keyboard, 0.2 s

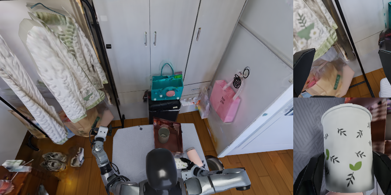R 209 983 281, -57 60 57, -11 -73 67, 57. L -276 855 482, 1 11 99, 92 39 -5, 81. Camera 1063, -1 77 63, 100 1 0

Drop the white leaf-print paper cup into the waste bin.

R> d24 r10 i3 e1 l2 x3
